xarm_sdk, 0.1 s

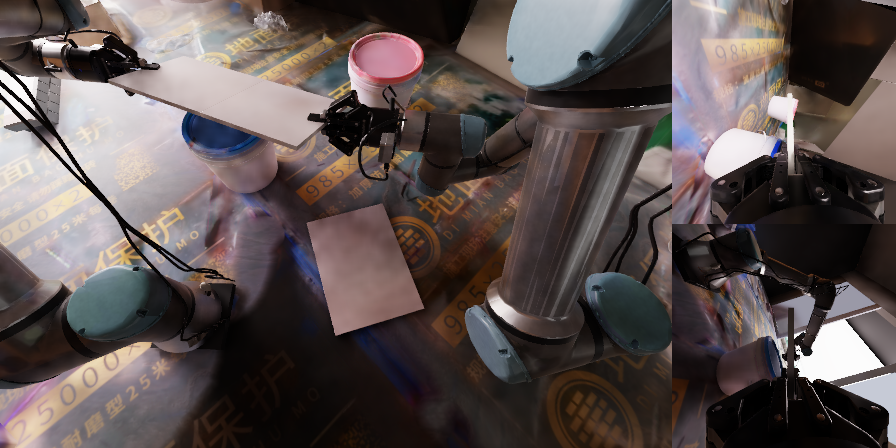R 361 96 247, 18 98 -4, 30 -1 95, 12. L 552 506 227, 7 -99 -16, 29 -13 95, 11. Camera -64 32 651, 43 3 -90, 2 -100 -2
right.set_servo_cartesian([360.7, 95.7, 246.7, 92.5, -17.3, 168.9])
right.set_gripper_position(116)
left.set_servo_cartesian([552.1, 506.4, 227.2, 99.5, 15.9, 6.5])
left.set_gripper_position(104)

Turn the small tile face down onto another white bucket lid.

right.set_servo_cartesian([373.4, 85.6, 259.8, 91.6, -25.3, 167.1])
right.set_gripper_position(0)
left.set_servo_cartesian([572.9, 492.3, 231.0, 103.0, 23.3, 6.7])
left.set_gripper_position(0)
